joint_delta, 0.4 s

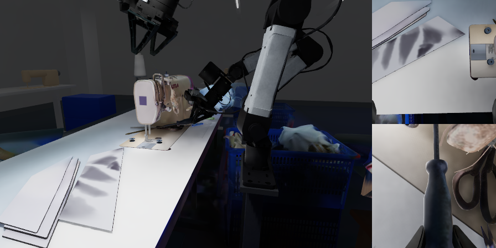R joints 7 45 17 -22 -1 -34, 232 -128 59, 64 10 -76, 53 -77 34, 23. L joints 13 78 99 -84 6 12, 276 204 306, 46 0 -89, -1 -100 -1, 98. Camera 45 723 265, 24 -94 -25, -97 -25 0

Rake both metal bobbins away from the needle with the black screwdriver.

R515512467526505490477
